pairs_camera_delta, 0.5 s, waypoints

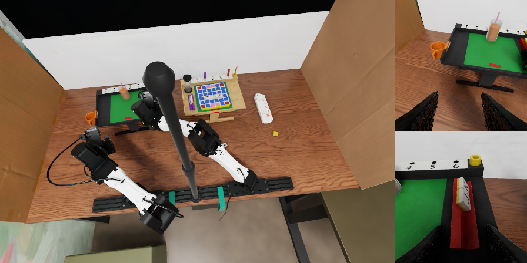R -258 -155 1064, -17 -59 79, 98 -18 7, 47. L -420 30 862, -30 -55 78, 94 -31 15, 45. Camera 1011, -2 -48 -88

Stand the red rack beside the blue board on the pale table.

R: position x=+1 y=-14 z=-27 rotation rx=-0.1 ry=+0.2 rz=-0.1 grip=-31 | L: position x=+0 y=+0 z=+2 rotation rx=-0.4 ry=+0.5 rz=+0.3 grip=+1
